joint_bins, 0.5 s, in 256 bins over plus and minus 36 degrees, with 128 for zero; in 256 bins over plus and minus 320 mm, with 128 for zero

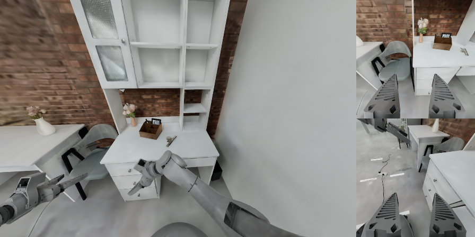R joints -34 0 -52 -98 -23 -57 50, 388 276 71, 11 66 -74, 99 -17 0, 119. L joints 94 26 -50 -106 -30 26 -33, 388 618 136, 84 5 -53, 6 -100 0, 119. Base. Camera 47 24 716, 87 -1 -49, 0 -100 1

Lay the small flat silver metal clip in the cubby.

128 128 128 128 128 128 128 252 128 128 128 128 128 128 128 253 138 129 124
